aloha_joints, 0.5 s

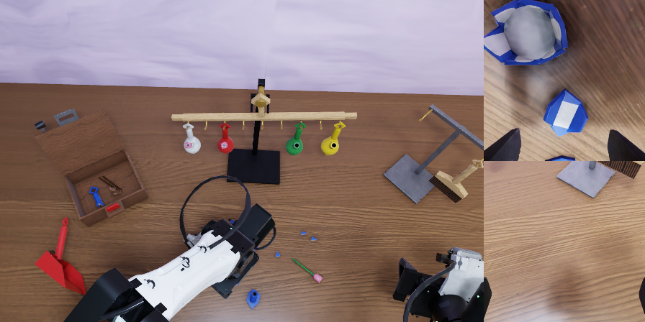R joints -18 24 28 -43 -5 -4, 203 -299 184, 76 -15 -63, -20 -98 0, 96. L joints -41 101 55 -44 0 -89, 220 68 39, 1 -2 -100, 77 -64 2, 61. Camera 66 59 849, 47 -1 -88, 1 -100 2
[-0.708, 1.755, 0.958, -0.770, 0.007, -1.559, 0.64, -0.310, 0.426, 0.495, -0.746, -0.079, -0.065, 0.99]

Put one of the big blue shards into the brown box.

[-0.703, 1.781, 0.936, -0.698, 0.003, -1.555, 0.65, -0.310, 0.426, 0.495, -0.746, -0.079, -0.065, 0.99]
